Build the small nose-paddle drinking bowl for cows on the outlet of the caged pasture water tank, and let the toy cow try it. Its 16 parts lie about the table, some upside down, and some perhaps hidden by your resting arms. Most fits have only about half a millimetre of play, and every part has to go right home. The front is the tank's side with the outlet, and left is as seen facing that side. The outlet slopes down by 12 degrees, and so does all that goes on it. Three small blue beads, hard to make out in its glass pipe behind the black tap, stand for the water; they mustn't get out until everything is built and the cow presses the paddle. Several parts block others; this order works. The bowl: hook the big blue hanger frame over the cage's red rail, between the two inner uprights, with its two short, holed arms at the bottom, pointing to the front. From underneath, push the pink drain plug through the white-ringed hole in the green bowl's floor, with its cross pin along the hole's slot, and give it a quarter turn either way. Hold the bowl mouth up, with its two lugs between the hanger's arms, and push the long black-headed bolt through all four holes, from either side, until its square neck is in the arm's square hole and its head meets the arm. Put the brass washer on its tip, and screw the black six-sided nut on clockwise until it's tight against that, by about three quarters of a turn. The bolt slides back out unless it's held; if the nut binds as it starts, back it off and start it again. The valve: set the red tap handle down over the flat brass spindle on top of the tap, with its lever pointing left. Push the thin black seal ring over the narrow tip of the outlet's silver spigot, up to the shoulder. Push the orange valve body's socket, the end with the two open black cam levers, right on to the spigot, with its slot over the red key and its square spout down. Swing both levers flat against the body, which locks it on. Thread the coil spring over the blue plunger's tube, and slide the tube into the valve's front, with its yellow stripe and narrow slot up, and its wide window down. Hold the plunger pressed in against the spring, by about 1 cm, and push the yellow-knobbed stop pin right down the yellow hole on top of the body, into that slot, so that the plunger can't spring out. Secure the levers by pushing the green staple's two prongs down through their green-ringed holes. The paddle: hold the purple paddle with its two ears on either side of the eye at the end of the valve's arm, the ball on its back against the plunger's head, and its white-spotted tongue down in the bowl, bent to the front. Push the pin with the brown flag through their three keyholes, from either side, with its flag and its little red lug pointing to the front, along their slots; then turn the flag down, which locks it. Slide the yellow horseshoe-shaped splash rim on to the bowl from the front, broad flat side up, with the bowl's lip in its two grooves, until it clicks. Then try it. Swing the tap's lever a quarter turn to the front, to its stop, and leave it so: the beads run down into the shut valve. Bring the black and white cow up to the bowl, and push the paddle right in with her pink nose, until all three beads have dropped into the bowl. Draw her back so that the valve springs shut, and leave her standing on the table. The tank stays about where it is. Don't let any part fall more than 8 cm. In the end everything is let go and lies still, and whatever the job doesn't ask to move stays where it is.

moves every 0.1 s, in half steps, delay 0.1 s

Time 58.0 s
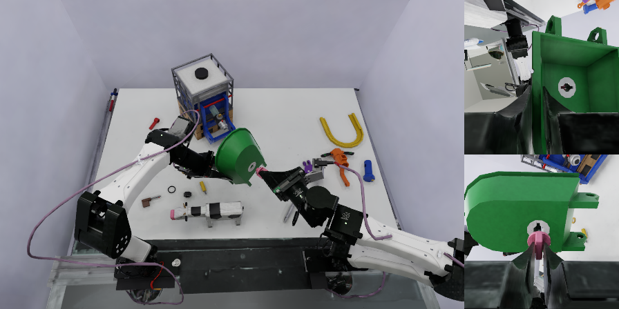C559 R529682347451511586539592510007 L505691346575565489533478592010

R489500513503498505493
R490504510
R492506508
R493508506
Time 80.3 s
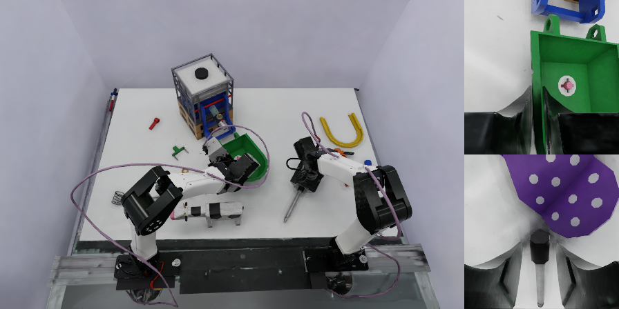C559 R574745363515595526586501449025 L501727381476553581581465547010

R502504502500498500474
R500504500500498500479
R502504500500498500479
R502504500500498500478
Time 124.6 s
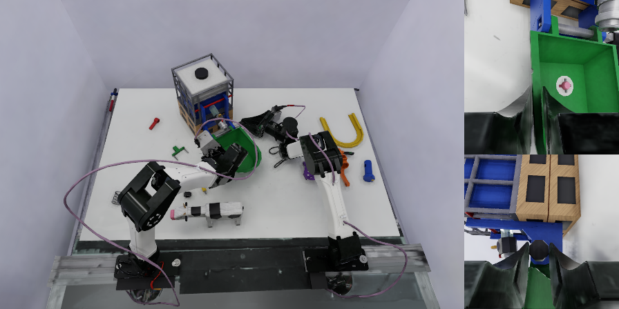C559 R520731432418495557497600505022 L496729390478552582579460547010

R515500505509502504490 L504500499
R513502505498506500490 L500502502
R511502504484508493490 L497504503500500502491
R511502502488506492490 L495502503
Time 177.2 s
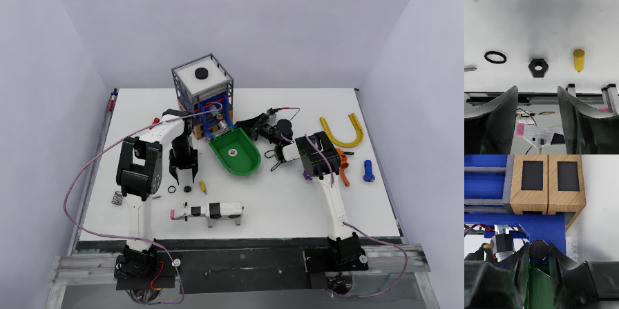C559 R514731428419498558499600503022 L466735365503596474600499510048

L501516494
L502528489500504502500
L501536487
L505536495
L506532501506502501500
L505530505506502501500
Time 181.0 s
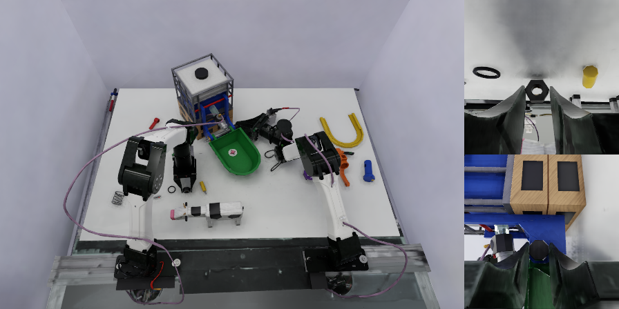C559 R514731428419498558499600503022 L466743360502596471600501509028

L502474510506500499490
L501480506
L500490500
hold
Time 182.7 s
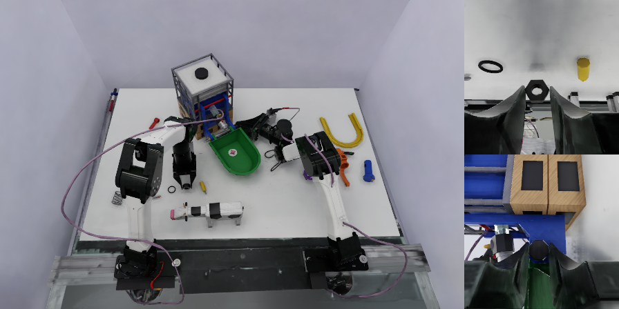C559 R514731428419498558499600503022 L466740362503598480600499507028

L502484555559518491490
L501490559559518491490
L501494559559520491490
L499494562560518493490
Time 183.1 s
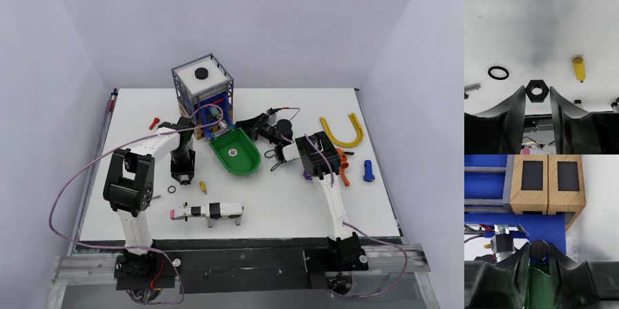C559 R514731428419498558499600503022 L465737366506600504600494500028

L500490566562518492490
L501486569566518492490
L505486569565520490490
L507486568565520490490
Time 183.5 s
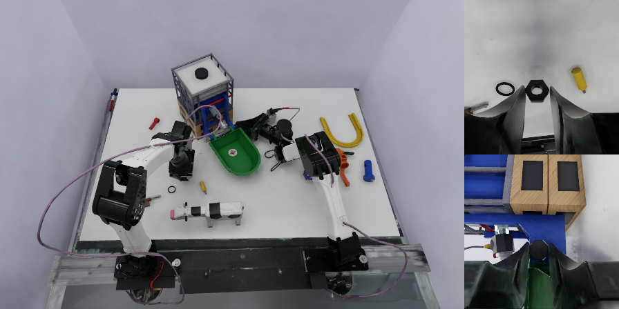C559 R514731428419498558499600503022 L465737370510596526599492490028

L507488568567520489490
L507490568569520489490
L507488568569518489490
L508482572571518488490
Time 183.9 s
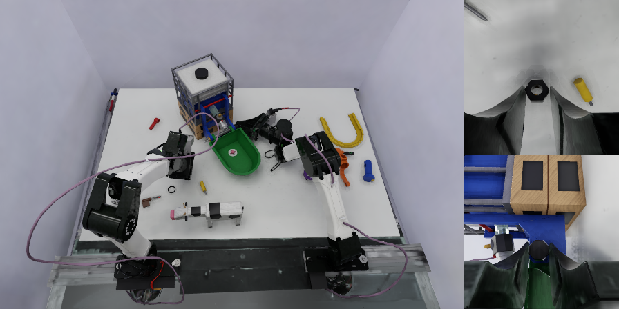C559 R514731428419498558499600503022 L464740373516587546598493480028

L508476574573518488490
L510472572575520485490
L512468571577520485490
L511468567577520485490
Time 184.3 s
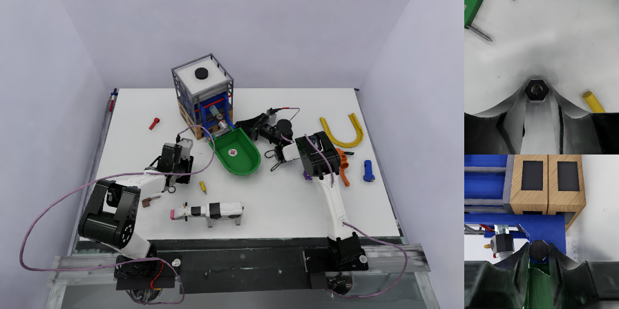C559 R514731428419498558499600503022 L464742378523572565596495472028

L510468555559516489490
L510474545545512492490
L508480535532510495490
L506484527526508496490
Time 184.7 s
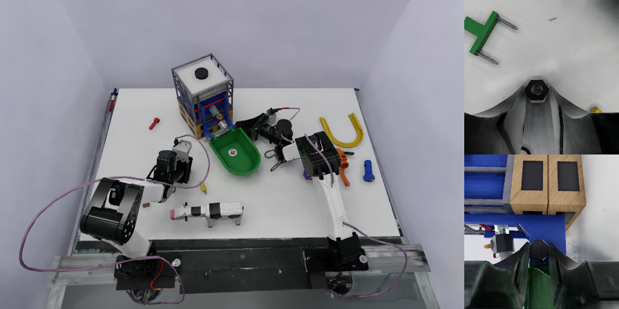C559 R514731428419498558499600503022 L465742383528559576594497467028

L503490522521506495490
L504494518518504496490
L501498514516504497490
L500498510514504497490
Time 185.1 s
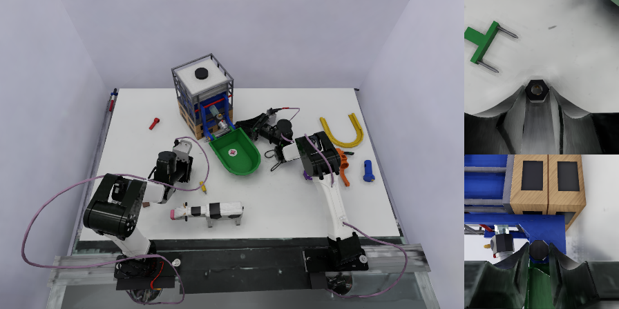C559 R514731428419498558499600503022 L465742385530555578594498466028

L499498506510504498490
L498498502508504498490
L498498502508504498490
L498498500508504498490
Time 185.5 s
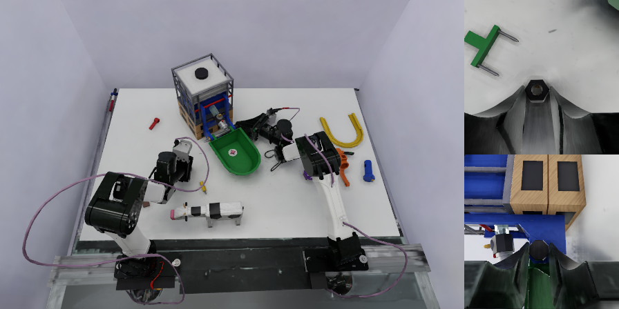C559 R514731428419498558499600503022 L465742385530554579594498466028

L498498500508504498518
L500498502506504501518
L500498502504502501518
L501496504
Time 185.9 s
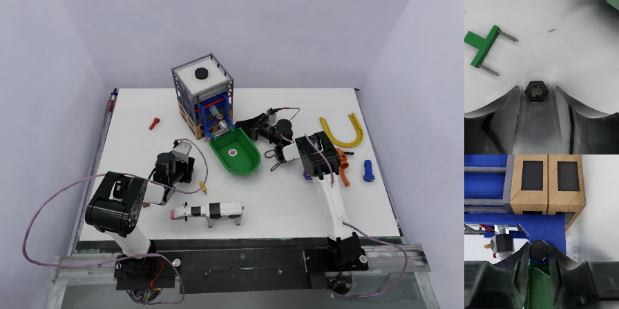C559 R514731428419498558499600503022 L465742385531552579593499464045

L500496502
L500496502
L500496502
L500484498
L497470495
L496458493
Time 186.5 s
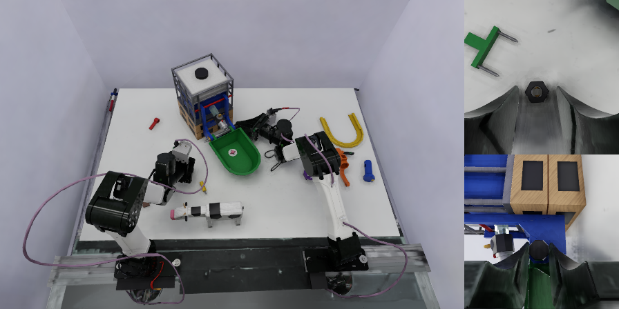C559 R514731428419498558499600503022 L465742385531552579593499464046

L495448489
L496460491
L498480492
L499494496
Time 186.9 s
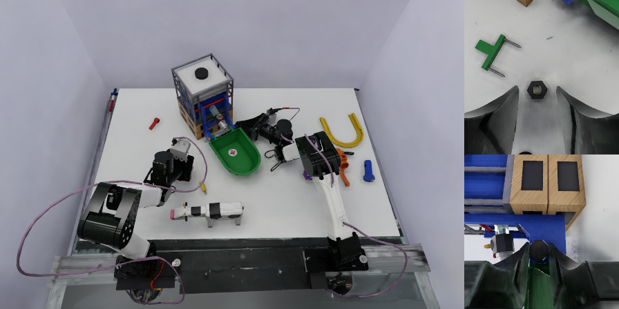C559 R514731428419498558499600503022 L465736384532550581593499464046

hold
L498494502
L501490504
L501488504
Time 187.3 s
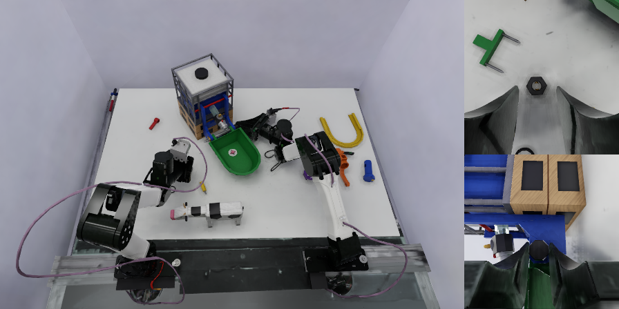C559 R514731428419498558499600503022 L465737383531552579593499464046

L502486508
L502484508
L499488506
L498494502
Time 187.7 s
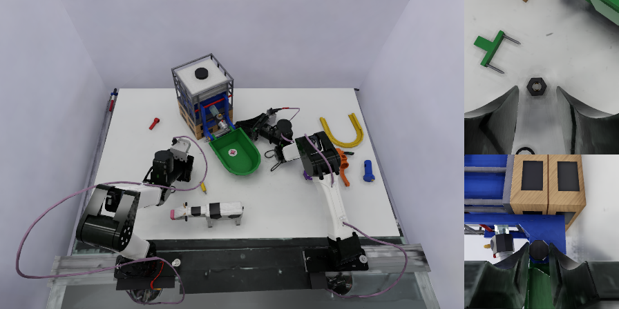C559 R514731428419498558499600503022 L465736383532552580593499464046

hold
hold
hold
L495490503489490496500
L491480506477480491500
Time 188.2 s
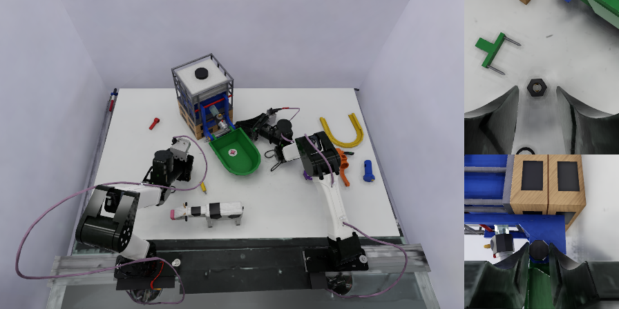C559 R514731428419498558499600503022 L465736383531552579593499464046

L490476508468472487500
L488484501461468482500
L487510487453466482500
L485526477449464481500
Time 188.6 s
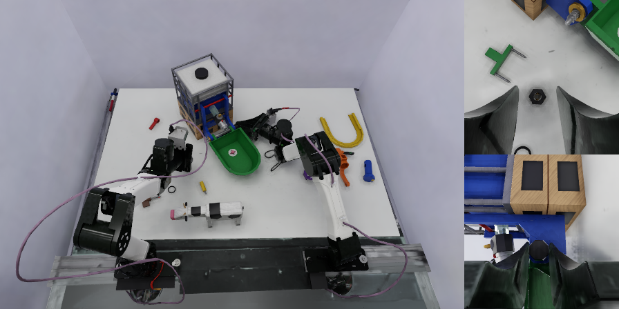C559 R514731428419498558499600503022 L465728388526558577596489475046

L488530474449462481500
L489532476448460479500
L490536475448460479500
L489536476450460478500
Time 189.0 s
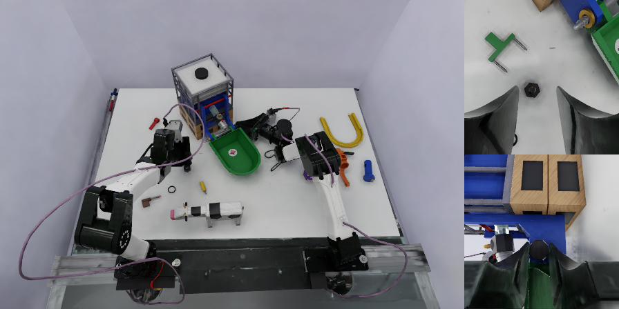C559 R514731428419498558499600503022 L464726388521569569597476494046

L491534477451458480500
L491532477453458482500
L493530479453456482500
L493530477453456484500
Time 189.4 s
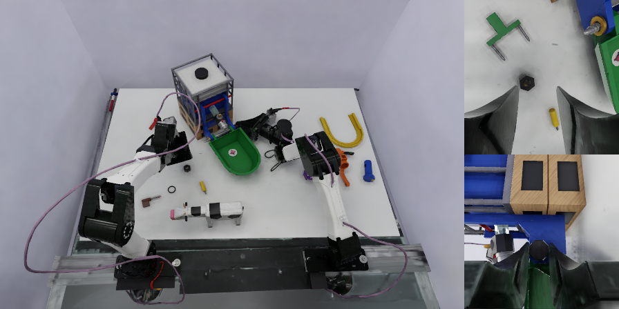C559 R514731428419498558499600503022 L464727387517578560593467516046

L491530477453454484500
L490530475454454486500
L490528475454454488500
L490528474455454490500
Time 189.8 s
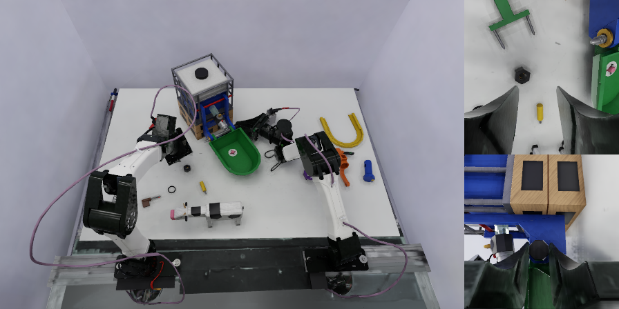C559 R514731428419498558499600503022 L464726387514586549585464539046

L492526475453452492500
L490528474453452492500
L490528472454450494500
L489528470454450496500
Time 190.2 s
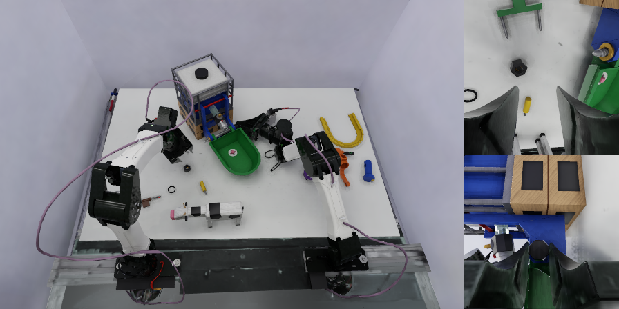C559 R514731428419498558499600503022 L464726388510592538573467560046

L489526468452450498500
L489524470452450498500
L487526468453450500500
L486526466451450503500
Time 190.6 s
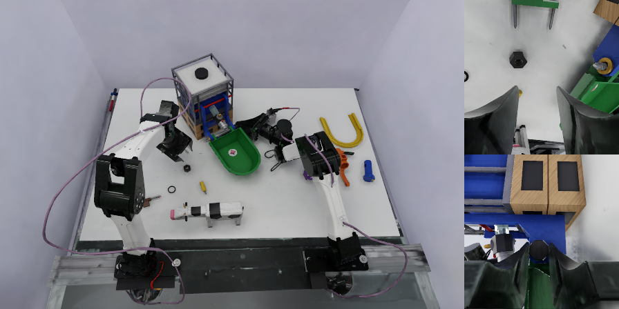C559 R514731428419498558499600503022 L464726388507597525557476578046

L486530464452450505500
L488534464452450507500
L487542462461460507500
L486544464469472507500
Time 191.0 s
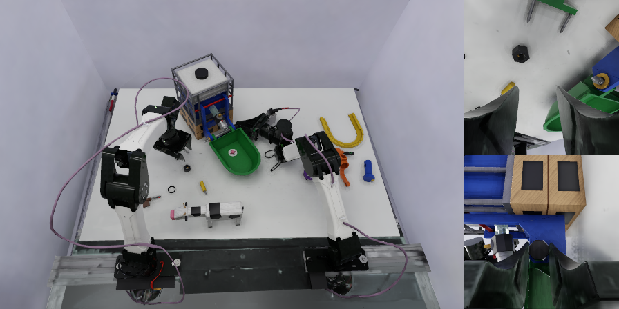C559 R514731428419498558499600503022 L464727387504599511540488591046

L487544468475484508500
L488544472481490506500
L488548472481492506500
L488550472481492506500
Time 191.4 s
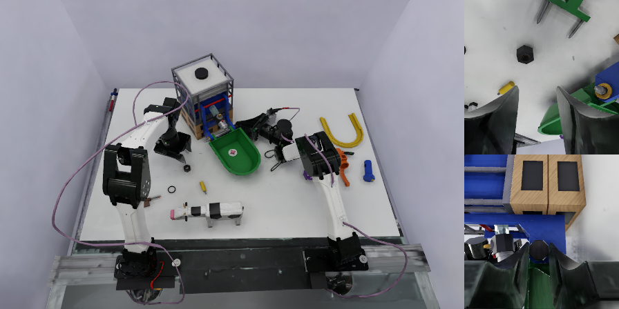C559 R514731428419498558499600503022 L464728387503600508535491593046

L488548474483494506500
L488546474483494508500
L489540476485496507500
L489538476485496507500
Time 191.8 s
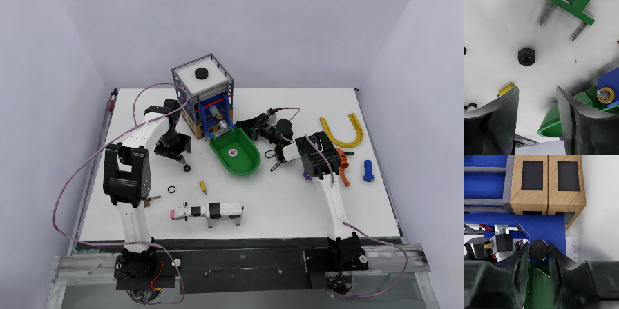C559 R514731428419498558499600503022 L464730386503600507534492594046

L489538476485496505500
L488538474485496505500
L491532477485496505500
L493520485491498504500
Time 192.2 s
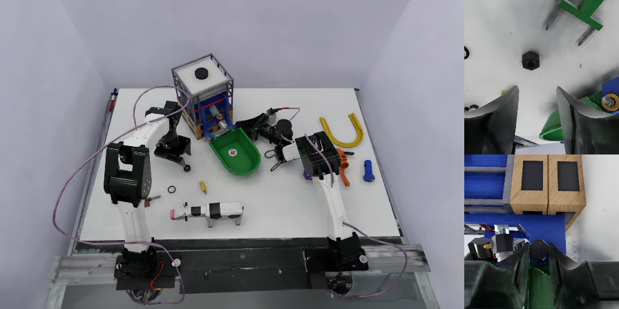C559 R514731428419498558499600503022 L463734384501600503533497594046

L494506493
L496498493
L499496494
L499496494
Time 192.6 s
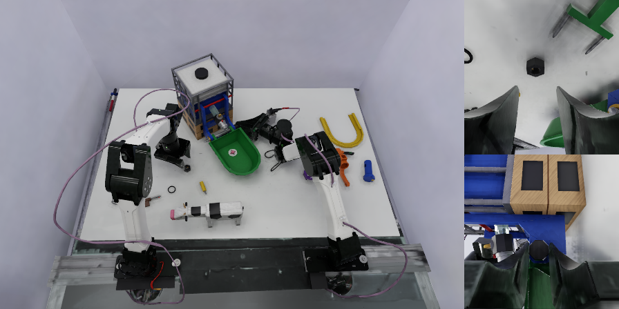C559 R514731428419498558499600503022 L462735384500600501533499595046

L502494498
L502494498
L500496498
L500496500
L500496500
L500496500
L500496500
L500496500
L500494502
L500494502
L500510500
L500524498
L500530498
L501528506
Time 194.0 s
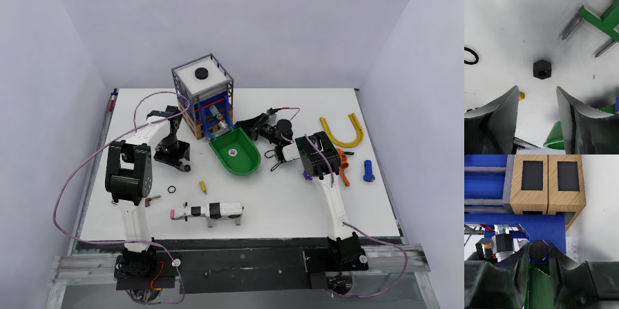C559 R514731428419498558499600503022 L462738381499600498533502595046

L503524516
L504524518
L503520516
L503522516
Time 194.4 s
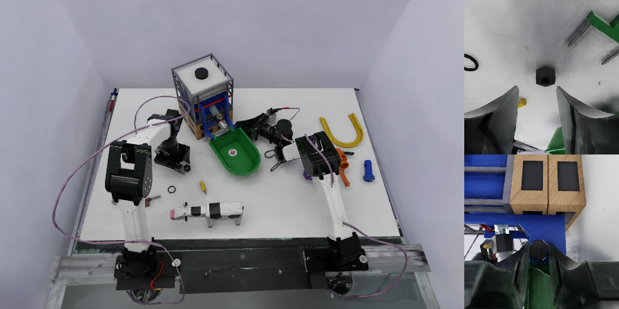C559 R514731428419498558499600503022 L462740381500600499533501595046

L503524514
L503530512
L502530510
L502526510
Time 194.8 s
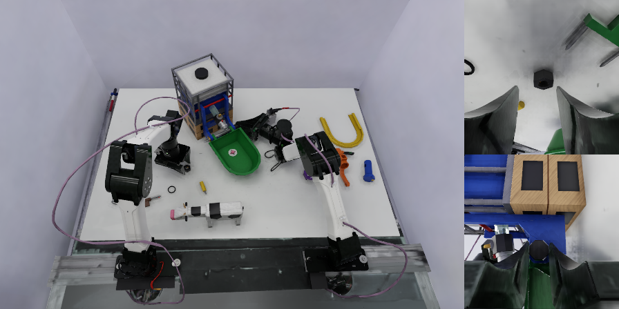C559 R514731428419498558499600503022 L462741382500600501533499595046

L502522510
L502522508
L501522506
L501520504
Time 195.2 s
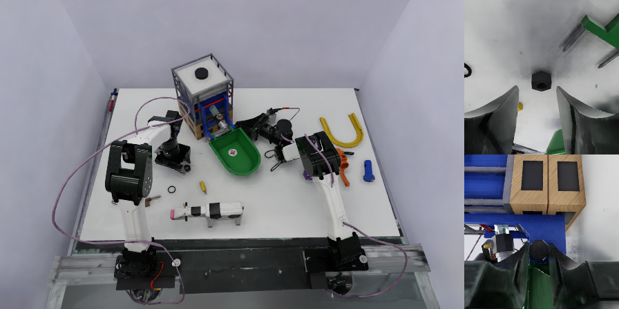C559 R514731428419498558499600503022 L462742382500600502532498595046

L500516502
L500506502
hold
hold
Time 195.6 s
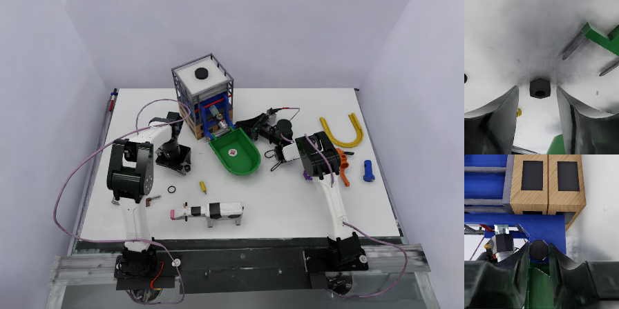C559 R514731428419498558499600503022 L462744383500600501532499595046

hold
L500498500498500500460
L500498500498500500460
L500498500498500500467
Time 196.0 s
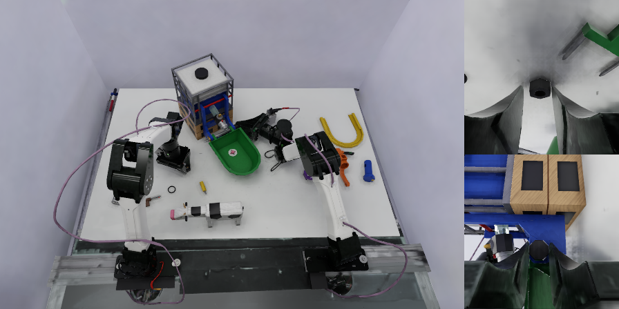C559 R514731428419498558499600503022 L462744383500600501532499595026

L500498500498500500475
L500498502500500500475
L500498502500500500475
L500488502
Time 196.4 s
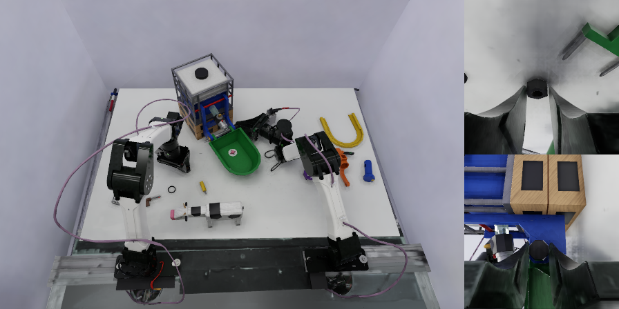C559 R514731428419498558499600503022 L462744383500600500532500595026

L500476500
L500452500
L500434498
L501440496
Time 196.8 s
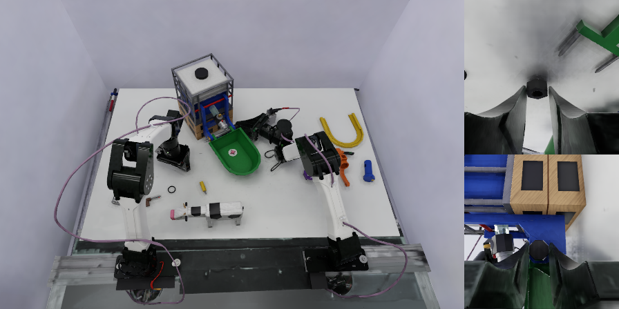C559 R514731428419498558499600503022 L462741384500600500532500595026

L499454494
L500468490
L501472494
L500472498
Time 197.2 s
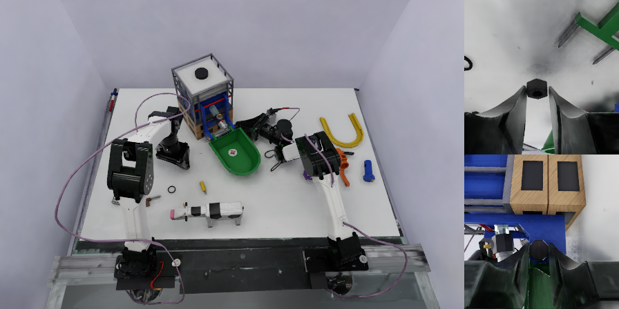C559 R514731428419498558499600503022 L462739383499600498532502595026

L500472500506500499490
L500474500506500499490
L500482500
L500492500
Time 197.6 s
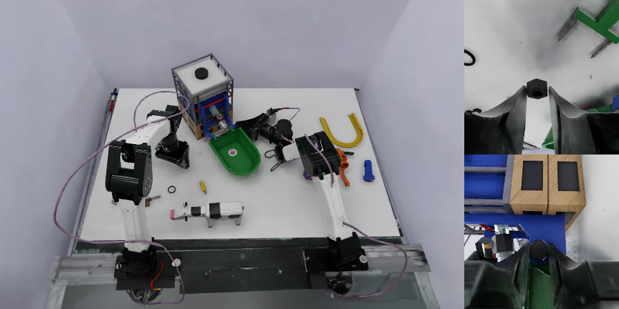C559 R514731428419498558499600503022 L462735383500600501532499595026

hold
L500506500
L500504500
L500504500
L500504500
L500504500
L502504500
L502504500
L500504500
L500504500
L506502507508500488490
L509500512517500474490
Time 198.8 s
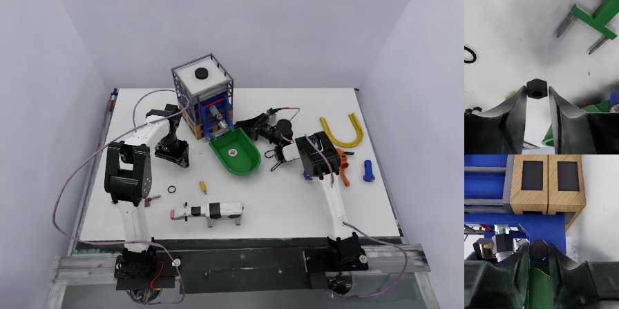C559 R514731428419498558499600503022 L462735383500600501532499595026

L512498516522500462490
L515488523531500456490
L522476536541504454490
L528472541547506455490
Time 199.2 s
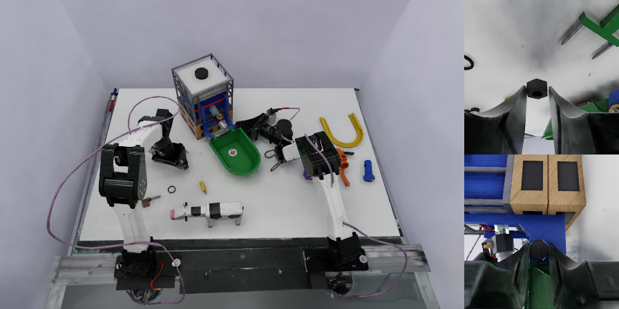C559 R514731428419498558499600503022 L461737383516598508528488595026

L530472543549510454490
L528472545552510456490
L529470547554512457490
L526466545554514457490
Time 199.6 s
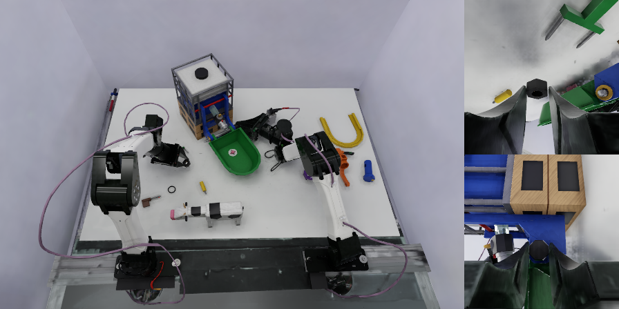C559 R514731428419498558499600503022 L463737386534591523524468591026

L526460545556516459490
L526456545559518460490
L526454543562520464490
L526452541564520465490
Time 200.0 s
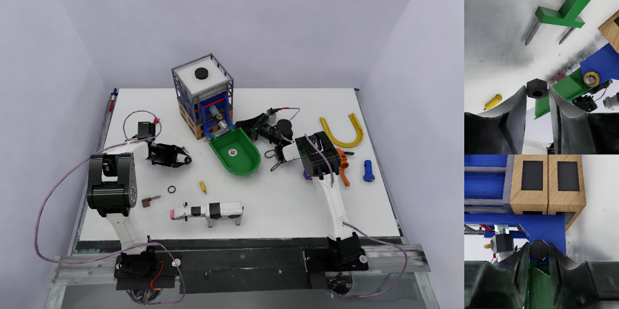C559 R514731428419498558499600503022 L464737389549579537520448583026

L523450540566522467490
L522452536567524469490
L522454534568526473490
L523462530566528475490
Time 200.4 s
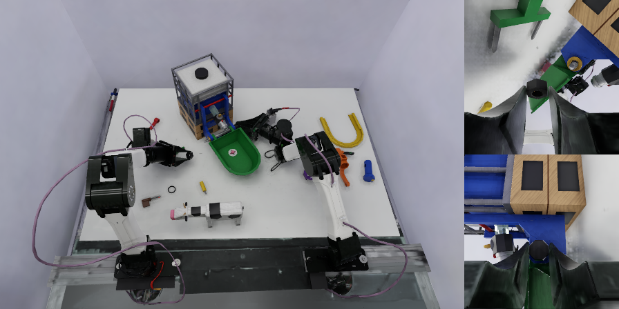C559 R514731428419498558499600503022 L466733394561560551516427567026

L522468524565528477490
L519468520563528480490
L518466516566528483490
L518462515567530487490
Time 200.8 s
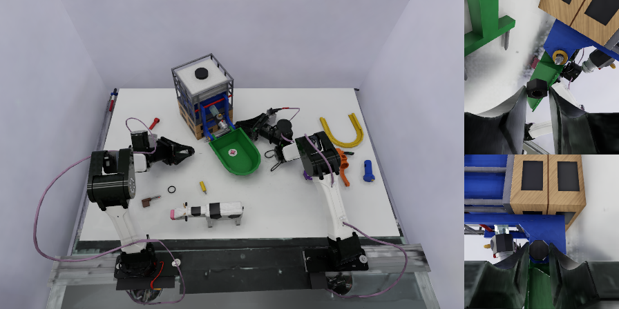C559 R514731428419498558499600503022 L467732397571542557514413547026

L519464510568530491490
L518466508568530493490
L520468506571530495490
L520468506571528497490
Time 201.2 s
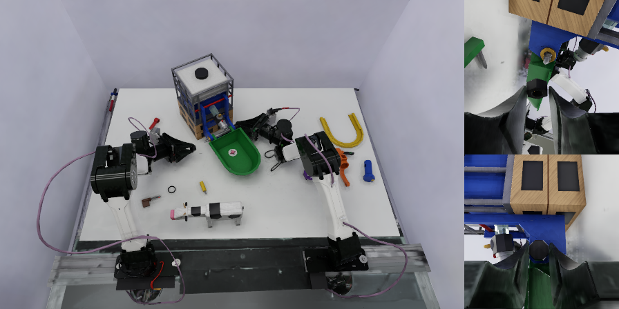C559 R514731428419498558499600503022 L469731400578525557513404525026

L520466506572528500490
L518462508574526502490
L521464510575526504490
L522472507575524506490
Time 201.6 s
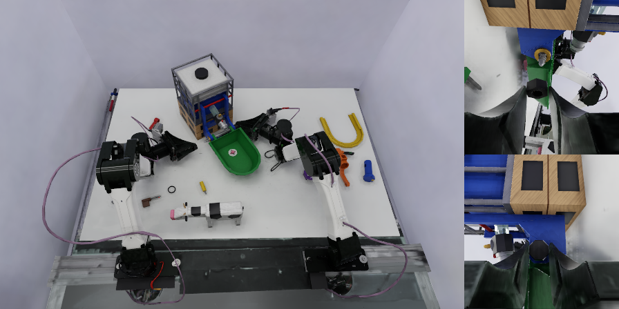C559 R514731428419498558499600503022 L471730402583511555513401499026

L524482505561518505490
L523486501546514504490
L524488499536512504490
L526490498528510504490
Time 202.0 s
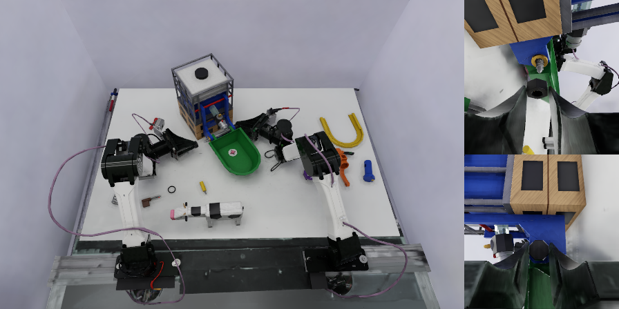C559 R514731428419498558499600503022 L472730405585502552514403481026

L525496501523508503490
L524502499521506502490
L520500498519506502490
L516496497517504502490
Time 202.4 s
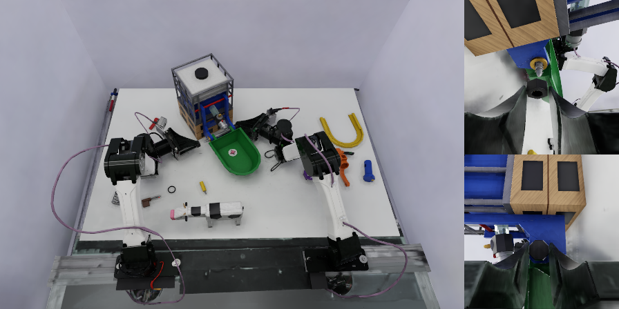C559 R514731428419498558499600503022 L474732405586500550514404477026

L512490497515504503490
L512488497515504503490
L512488497515504503490
L512488497515504503490
L510488498515504501490
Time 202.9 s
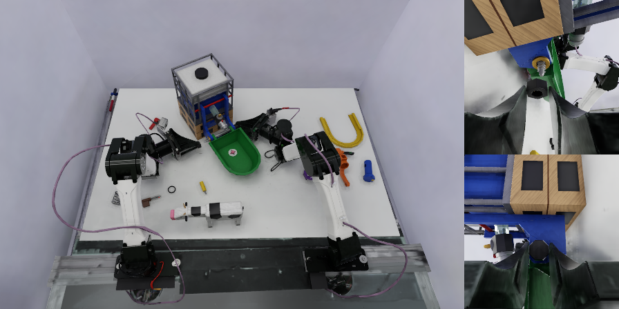C559 R514731428419498558499600503022 L475731405587500550514404475026

L506490499513502501490
L502496500508502500490
hold
L500506498
